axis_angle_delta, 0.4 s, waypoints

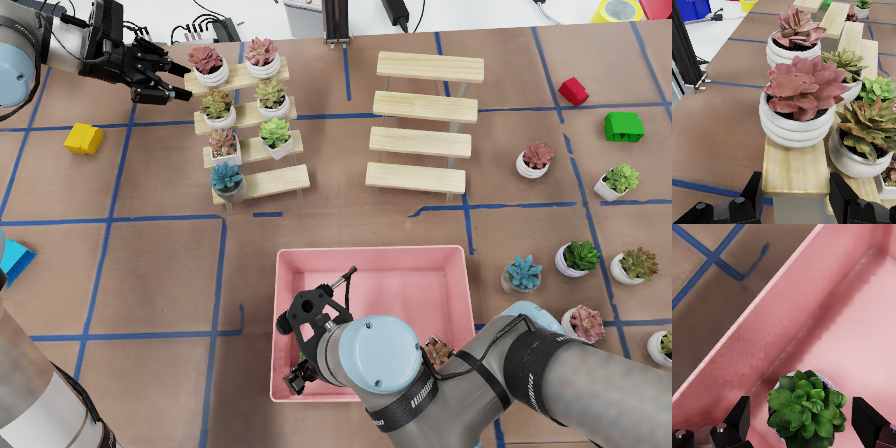R 258 48 56, 11 30 -95, 64 -75 -17, 76. L 744 283 177, 13 -76 -64, -98 -17 0, 51. Camera 165 -18 802, 41 3 -91, -1 -100 -4

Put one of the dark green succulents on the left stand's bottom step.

right position: 0.0 -0.1 -2.8; rotation: -0.14 0.95 0.28 0.2; gripper: 7.3
left position: 0.0 0.0 0.0; gripper: 1.1
